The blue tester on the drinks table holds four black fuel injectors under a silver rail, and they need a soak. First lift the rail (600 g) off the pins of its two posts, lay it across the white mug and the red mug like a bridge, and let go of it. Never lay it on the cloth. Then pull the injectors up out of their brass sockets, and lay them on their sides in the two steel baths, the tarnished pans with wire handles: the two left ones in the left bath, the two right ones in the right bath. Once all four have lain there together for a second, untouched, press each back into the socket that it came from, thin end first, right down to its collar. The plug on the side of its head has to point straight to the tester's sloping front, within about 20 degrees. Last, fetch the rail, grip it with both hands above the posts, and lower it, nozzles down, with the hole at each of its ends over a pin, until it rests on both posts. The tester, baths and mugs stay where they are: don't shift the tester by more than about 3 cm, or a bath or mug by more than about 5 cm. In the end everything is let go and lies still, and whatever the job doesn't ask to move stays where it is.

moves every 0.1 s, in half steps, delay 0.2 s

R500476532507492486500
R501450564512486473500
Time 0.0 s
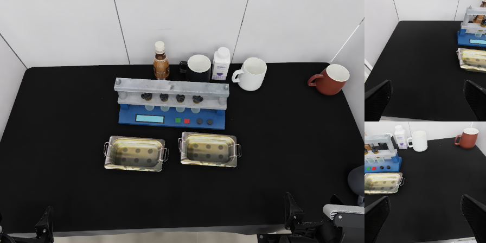C561 R571638282501550587600505496101 L414639273489552585599502512101

R502432590519482461492
R503424600521480455492
R501432596521480457492
R502438590519484459495
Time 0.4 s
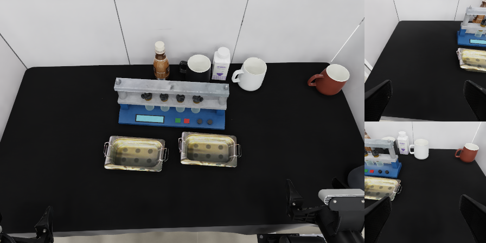C561 R571632291501545589600491504096 L414639273489552585599502512101

R501452574516488467500
R503456574516488467495
R502458578516490467495
R503462570514490469500
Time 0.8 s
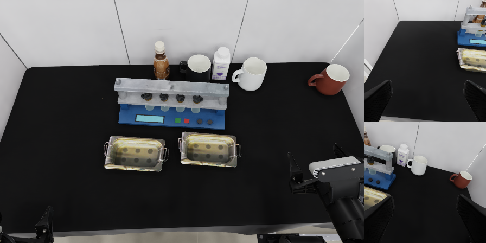C561 R571623304501537593595470511088 L414639273489552585599502512101

R491464572516486469500
R479466577518482471500
R477470569516482475500
R465472566518480479492
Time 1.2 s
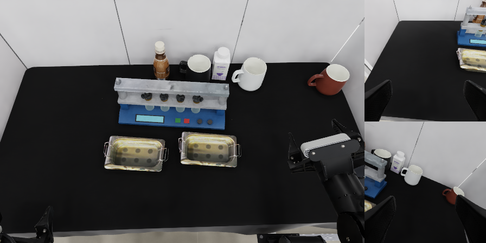C561 R570619315500530595588455514085 L414639273489552585599502512101

R451474567517478481492
R441476570517474483500
R437478568519476483495
R435482568521478481495
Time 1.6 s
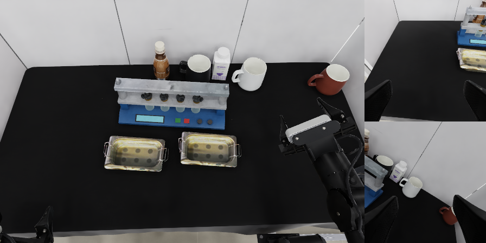C561 R564615326492523597581444520078 L414639273489552585599502512101

R433486565522480479500
R450488549517486485500
R449492546517490485494
R440496550519490485494
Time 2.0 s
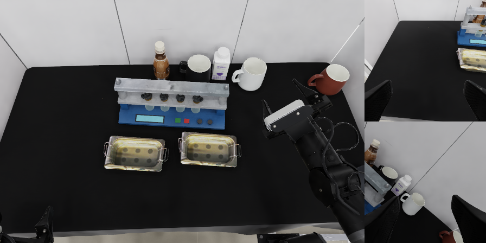C561 R554614336481515597571434524073 L414639273489552585599502512101

R434500557522490479500
R451500545517492485500
R447506540517494483494
R439512540519494481494
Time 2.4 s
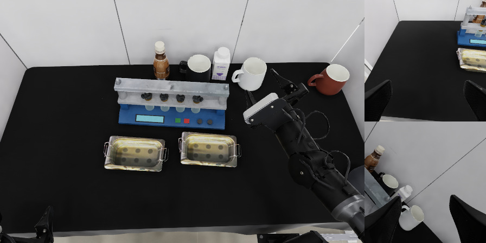C561 R544615345475510596563426524068 L414639273489552585599502512101

R429516543524496476500
R450510533519498483500
R450514527519500481495
R442522526522502477495
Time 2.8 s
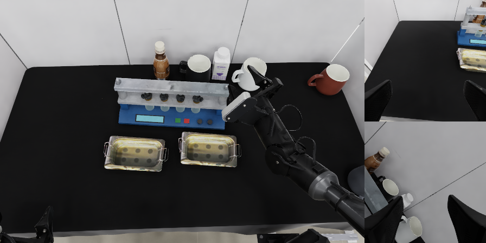C561 R534619351472505596553418520063 L414639273489552585599502512101

R436528526522502475500
R436534520522506471495
R435538513524506470495
R447530506520506473500
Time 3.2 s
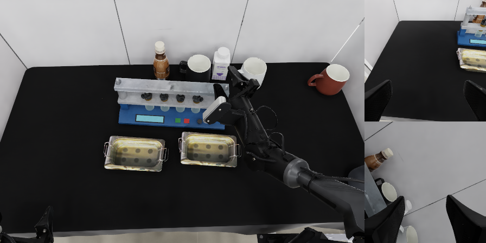C561 R524624355472499596542410511057 L414639273489552585599502512101

R450536500522508471500
R444540494524510468500
R458530495520508475500
R462538493510504477493
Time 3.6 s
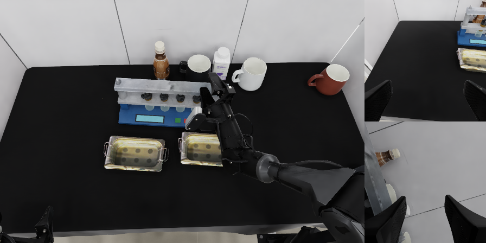C561 R515631356473493596526403500054 L414639273489552585599502512101

R461548491502500476493
R457558489498498472500
R471542492497498480500
R473532490497498488500
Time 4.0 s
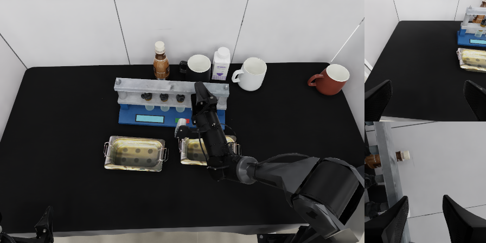C561 R508639354473493596511401496048 L414639273489552585599502512101

R473528488496498494500
R471530486496496494500
R475528486496498494500
R479522490
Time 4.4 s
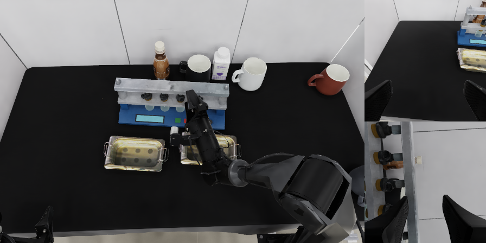C561 R504645352471498596503400499048 L414639273489552585599502512101

R482518493498498496500
R484514493
R484512493
R484514493500498496500
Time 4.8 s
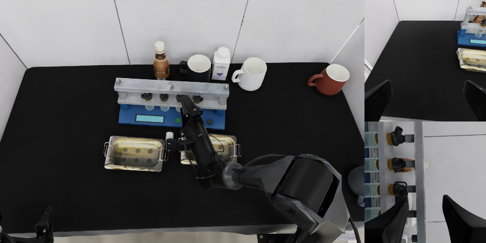C561 R501648350470501595501400501048 L414639273489552585599502512101

R484514495
R490510497
R492504497
R496500500
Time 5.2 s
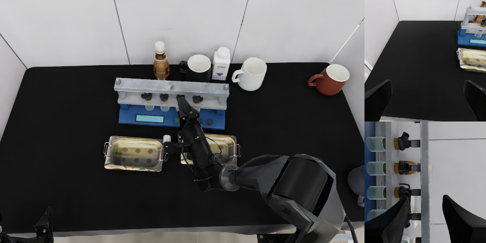C561 R499651349469502595499400502048 L414639273489552585599502512101

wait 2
R493500516
R488502529504502498500
R485500543
R484500549504500498500
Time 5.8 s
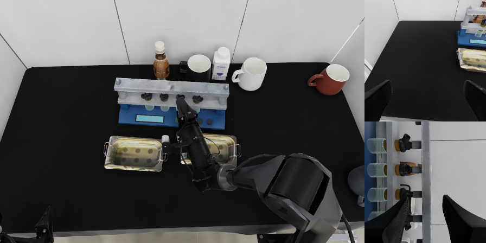C561 R498651350469501595499400501048 L414639273489552585599502512101

R484502551
R485504547
R490506533
R490506529
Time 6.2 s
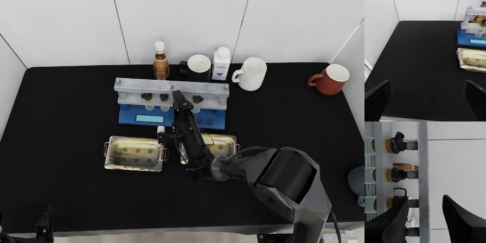C561 R495650358470499595500400498048 L414639273489552585599502512101

R492506528
R492504528
R495506520
R495504516498498498492
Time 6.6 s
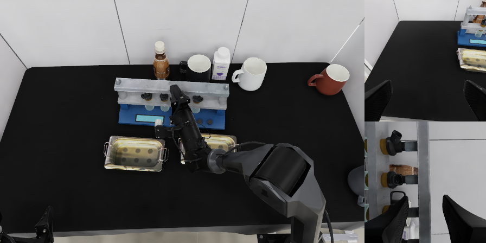C561 R493650362470499595500400499048 L414639273489552585599502512101

R495502516500498498492
R497500518
R497500518
R497502516498500496495
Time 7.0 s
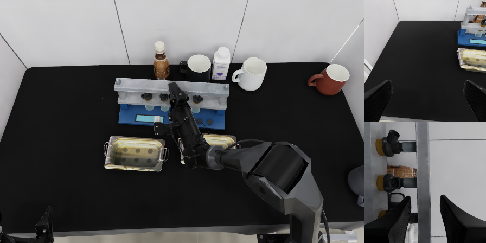C561 R492650365470499595500400498041 L414639273489552585599502512101

R497504514498500496495
R499506510498500498495
R504506506
R504506504
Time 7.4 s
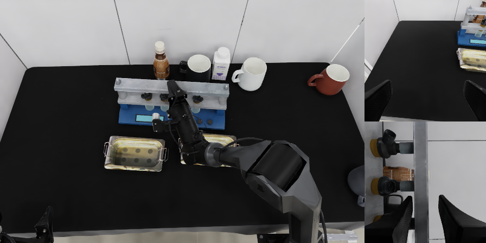C561 R491650367469498595499400498036 L414639273489552585599502512101

R504506504
R504506504
R504504504
R502502502
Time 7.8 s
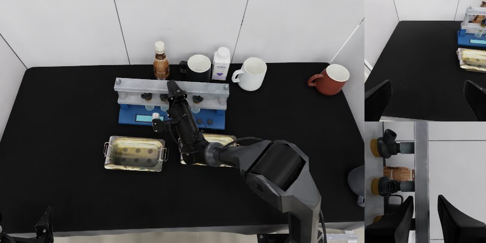C561 R491650367469499595499400498034 L414639273489552585599502512101

hold
hold
hold
hold
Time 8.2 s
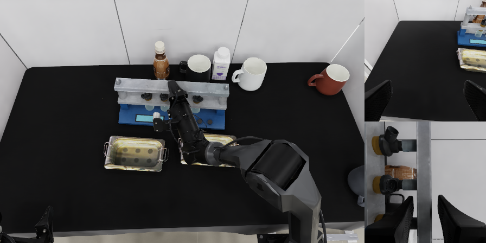C561 R492650367470499595498400499034 L414639273489552585599502512101

R500500500500498500466
R500500500500498500466
R500500500500500500481
R500496500500500500484
R500496500500500500484
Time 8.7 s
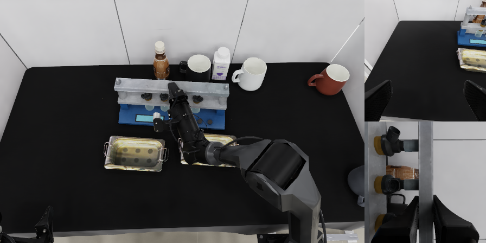C561 R492651367469500595498400499017 L414639273489552585599502512101

R500496500500500500483
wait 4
R500466500510500505490
R500434500517500509490
R502412498521502512490
R502392498523502514490
R504378498525502514490
R506366498527504514490
R508366497525504514490
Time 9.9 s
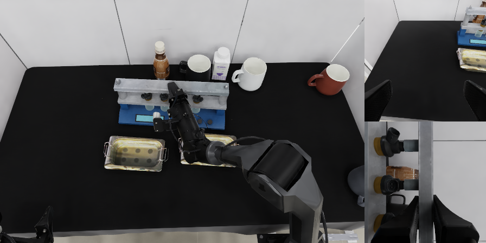C561 R491650367469502595497400501017 L414639273489552585599502512101

R508372497523504514490
R506386498509504511490
R504398500497502510490
R506410498501502510490
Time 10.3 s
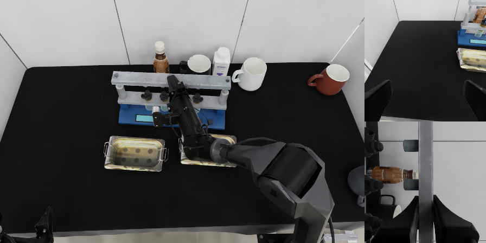C561 R491642367468501595498400500017 L414639273489552585599502512101

R506418498511504511490
R508420501519506511490
R508420503521506512490
R508418503521504512490
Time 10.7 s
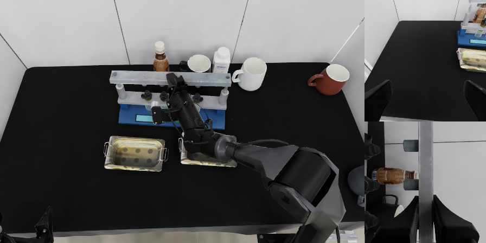C561 R491640367467510594497400509017 L414639273489552585599502512101

R506418502521504514490
R508428501519504511490
R508446501515504509490
R504470498510502505490
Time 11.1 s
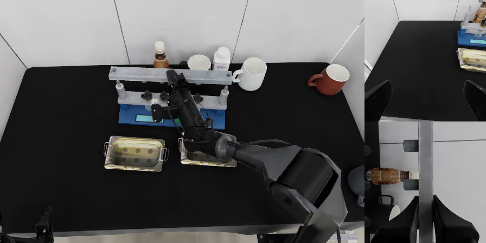C561 R491635367468506595499400506017 L414639273489552585599502512101

R498492498
R496504498
R496506498
R496506500
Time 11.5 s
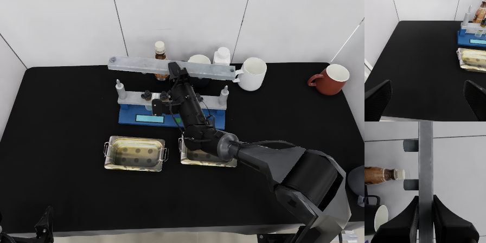C561 R492629368470499595503400500017 L414639273489552585599502512101

R498506500
R498506500
R528504500502500496490 L498482524504500500494
R556504502504498494490 L496464550510500501494
R578502502508498495490 L497448568516500501500
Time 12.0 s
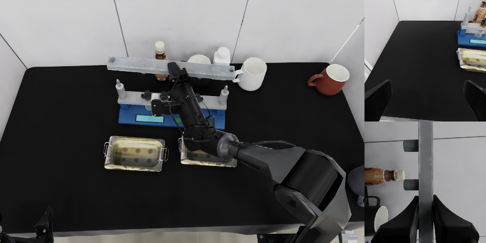C561 R492629367469499595503400499017 L414639273489552585599502512099

R574494507508502497490 L498452556514502501500
R576490507508502499490 L500450560516502499494
R580490506508502499490 L499450568516502499494
R586492502508502499490 L498444578518502499500
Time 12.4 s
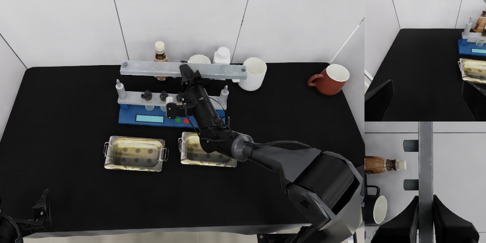C561 R501631367467498594499400497017 L413634282488548587599502512094

R572494505506502500490 L500454560516502499500
R574494505506504500490 L502456562518504499493
R582494506506504500490 L503456570518504501493
R592494507506506500490 L504452583520504501500
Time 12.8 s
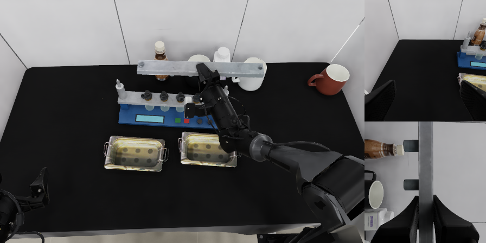C561 R513630368466496594498400494017 L413628292489542590599501511089

R574494507506506502490 L506458563516504499500
R574494507506506502490 L516462563516506501494
R582496508504506502490 L523464570516510501494
R590496508504506502490 L530464582520514503500
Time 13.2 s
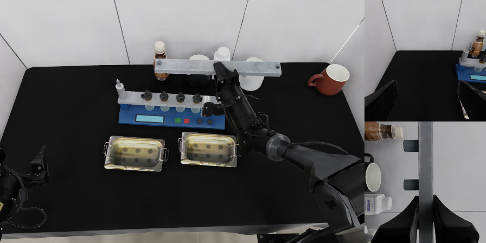C561 R524630369467494594497400492017 L413623303492536593600501509083

R574496507504506502490 L524468562516510503500
R574496509504506502490 L530470562518512501493
R582498510504508502490 L537472567518514501493
R589498510502508504490 L545472577520518501500
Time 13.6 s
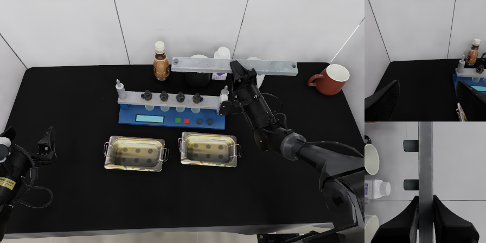C561 R536630370468493595496400491017 L417620314496529596600503503077

R574498509502508504490 L536476559516514499500
R575498511502506504490 L544478555516514499494
R581498514502504504490 L552484560516516499494
R591500518 L561484569520518499500
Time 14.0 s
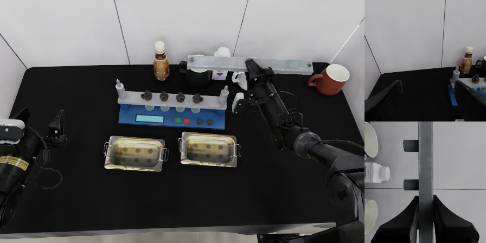C561 R547630372470493595495400491017 L422618325504522597600504495071

R573500517502506504490 L544484551516512499500
R573504521500504504490 L547488547516514497494
R580508526 L557492550518516495494
R590510528498502504490 L570494557520520495500
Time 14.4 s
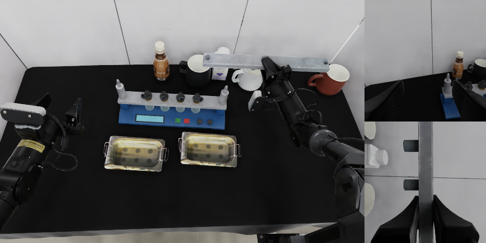C561 R558629374470492595495401490017 L430619334513518598599505486066

R575510523498504506490 L553492542516516497500
R574512525496500506490 L556494536516516495493
R578512530496496504490 L568500537516520495493
R586514534494492502490 L579504542519524493500
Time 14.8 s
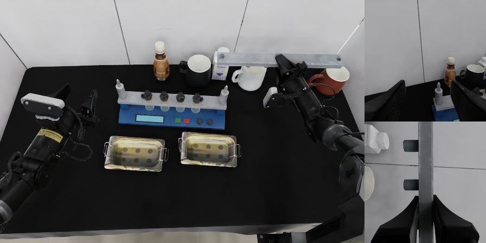C561 R569630377468494595494401492017 L439621342521511597597505478061

R572512527496498504490 L560500530514518495500
R572516531498506506490 L563502522515518493494
R578520538500512506490 L573508521517520491494
R585522546502514506490 L583516524519522489500
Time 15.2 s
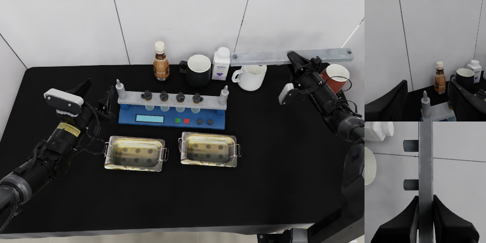C561 R579632382463497593491401494017 L449624348531504595595505468055

R574518535501514508490 L563508517515518491500
R574526537501514508490 L551520516509514493494
R571534545501514508490 L545536517502512494494
R574542553501514508490 L547552519498510496500
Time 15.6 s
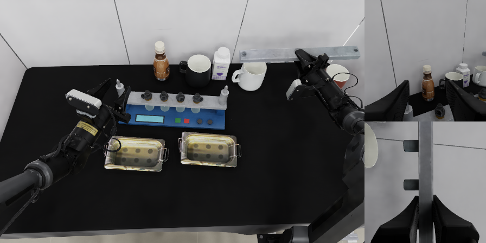C561 R587635387465497594491401494017 L459629352540497591591504460050

R567558547497512510490 L537564519492508497500
R555568538493512512490 L527568520488506501500
R546572531491510513490 L519568519488504501500
R536556525493510512490 L513550515490502501500
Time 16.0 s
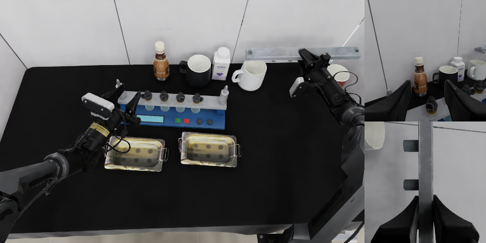C561 R595643395467498594491401495017 L465640355544501590590502456046

R531530514497510510490 L511542511492502501492
R528508508499510508490 L509534509494502500492
R528496504502510506490 L509534509494502500500
R528496504502510506490 L510528507494502500500
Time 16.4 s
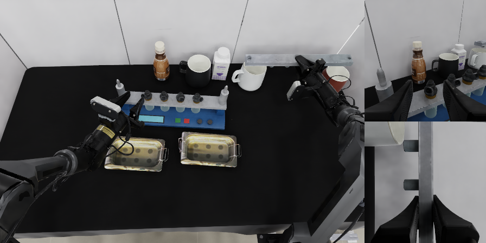C561 R596653398467501594494400499017 L466650357545509589589501455041

R526498504502510506490 L510520507
R526498504502510506490 L508514507498500500500
R524500504502510506490 L508512505
R520500501502508504490 L508510505500502500500
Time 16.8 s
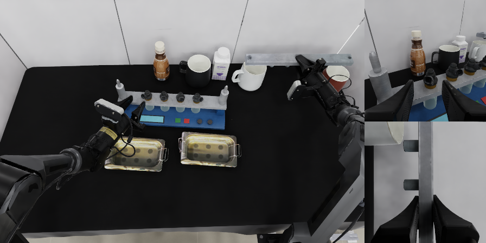C561 R597652398467501594494400499017 L466656357545513588589500455039

R512502501 L508510505498502498500
R504502500 L508510505
L506504504
R496504500 L506498504
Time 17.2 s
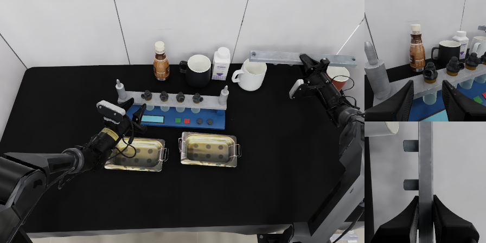C561 R600652398471499596496400498017 L467659358545516588589499455039

R496502500 L506494504
L506492504
L506490502
L504490502
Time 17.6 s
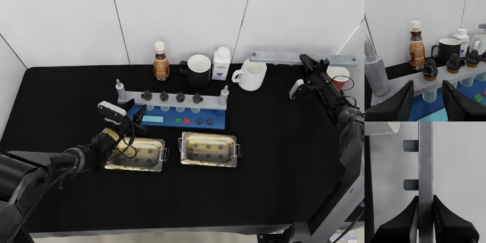C561 R600652398471499596496400498017 L467661358545516588589499455039

L504492502
L504496500
hold
hold
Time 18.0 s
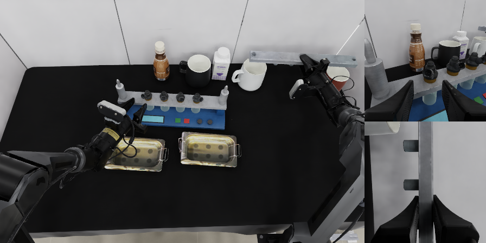C561 R600652398471499596496400498017 L467660358545515588589499455039

hold
R502510500 L509502511498502502500
R504520502500500502490 L517502521498504502500
R502528502 L522506530498508502500
R502532502 L524512532498508502500
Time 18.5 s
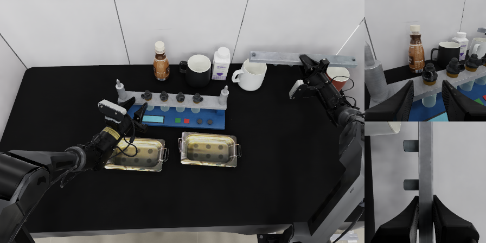C561 R600653398471500596496400499017 L468659359546514588589499454039

R500528502502498502490 L518514529498508502500
R498522502 L512514527498506502500
R498516500504498502490 L507512521
R498510500506498502490 L501510516
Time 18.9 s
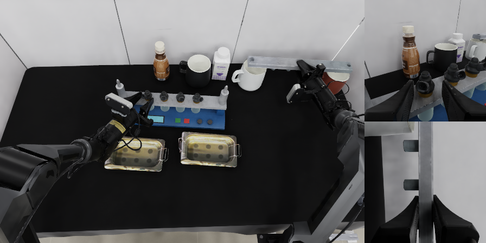C561 R600659399471502596497400501017 L473660364550513585586499449039

R498520500500500502490 L497508512
R498530498496500502490 L495506508
R498540498492500499490 L494506506
R498538498490500499490 L494506504
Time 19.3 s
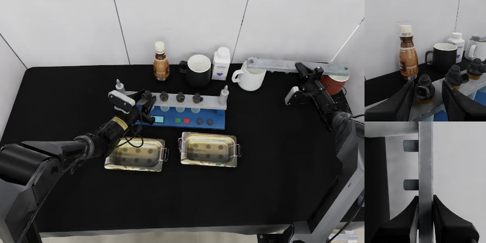C561 R600662399472500596499400500017 L474661367552513585585499448039

R498538498490498499490 L494506504
R498542496488500499490 L494508504
R498534498492500499535 L494506502
R496526498494498498535 L496504502
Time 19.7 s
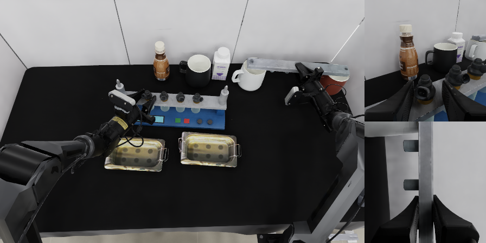C561 R601662399472500596499400499017 L474661367551514585586499448039

R498528498492500499528
R500532498490500499509 L498500500500502502461
R500532500490500499500 L498500500500502500461
R500534500490500499500 L500500498500502500473
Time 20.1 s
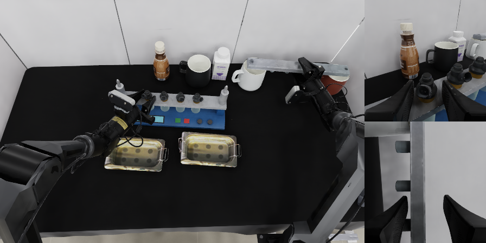C561 R600659399471496596499400496051 L473661367551515585586499449033

R500534498488500499500 L500500500500500500474
R500534498488502499500 L500500500500500500474
R500534498488502499500
R500536498488502499500
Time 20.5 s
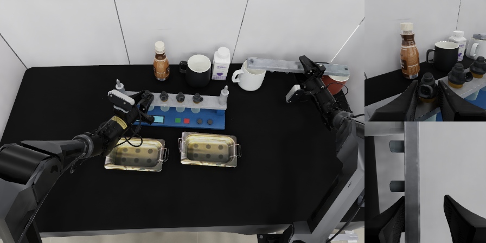C561 R600658399470494595499400494051 L473661367551515585586499448027

R500536498488502499500
R500536498488502499500
R502536498488502499500
R502536498488502499500
R502534498488502499500
R500532498488502499500
R500528498490500499500
R500520500
R498512500
R498508500
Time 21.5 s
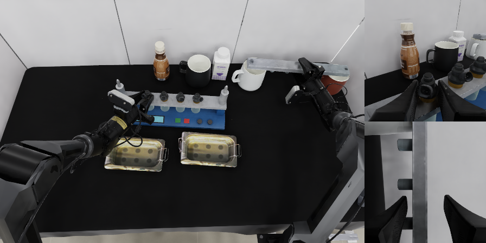C561 R601660399472498596498400497051 L473661367551515585586499448027

R498506500
R500506500
R500504500
R500504500
